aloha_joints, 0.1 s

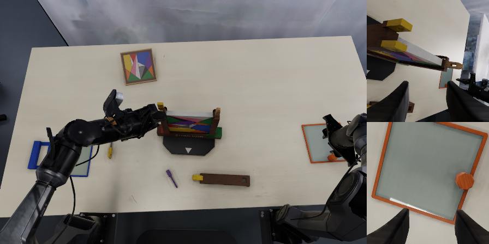R joints -34 93 -50 -5 43 41, 240 -479 96, 13 -16 -98, -95 -30 -8, 43. L joints -13 71 -53 -54 47 -10, 270 74 276, 40 -69 -60, 17 -59 79, 34. Camera 7 6 907, 37 0 -93, -3 -100 -1
[-0.228, 1.242, -0.920, -0.942, 0.814, -0.180, 0.35, -0.591, 1.622, -0.873, -0.092, 0.746, 0.721, 0.43]

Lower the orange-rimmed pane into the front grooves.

[-0.218, 1.233, -0.924, -0.936, 0.813, -0.182, 0.35, -0.691, 1.722, -0.921, -0.133, 0.795, 0.863, 0.45]
